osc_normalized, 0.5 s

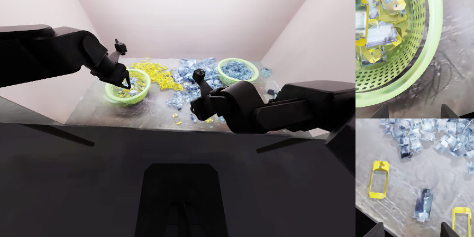R 445 -49 130, 46 30 -84, 55 -84 1, 43. L 535 245 155, 23 -10 -97, -38 -93 0, 41. Base. Camera 219 24 441, 49 0 -87, 1 -100 0

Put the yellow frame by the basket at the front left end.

[-0.008, -0.086, 0.139, 0.027, -0.032, 0.035, 0.14, 0.000, 0.000, 0.000, 0.000, 0.000, 0.000, 0.15, 0.000, 0.000, -0.002]
